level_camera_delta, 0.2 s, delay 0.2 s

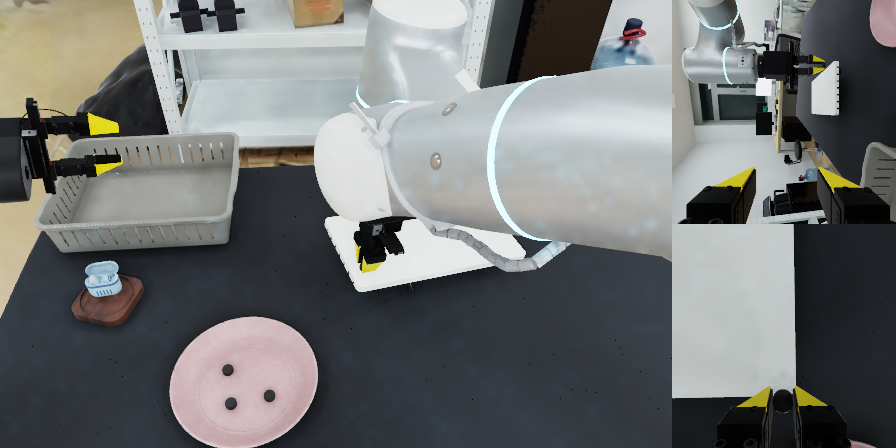R 34 603 543, -12 99 -4, 33 0 -94, 15. L -311 446 622, 93 17 33, -17 98 -5, 46. Camera 704, -1 70 72, 100 1 0

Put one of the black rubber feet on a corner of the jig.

R505507505500500500492 L500500500500500500501
